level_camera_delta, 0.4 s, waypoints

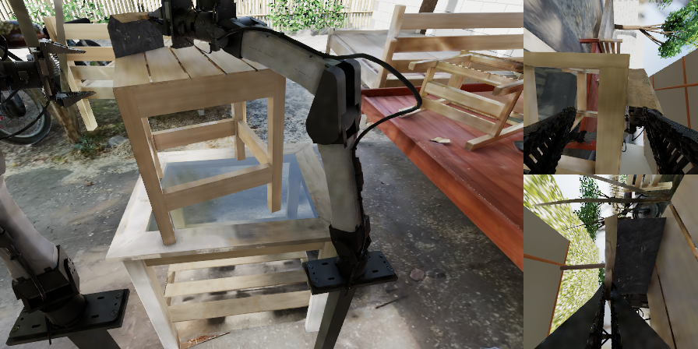R -251 78 719, -88 -6 48, -9 100 -3, 8. L -426 188 665, 76 14 64, 10 -99 10, 93. Camera 581, 0 59 80, 100 0 0

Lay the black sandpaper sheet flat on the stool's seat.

R568471461504503494492 L500501500500501500501
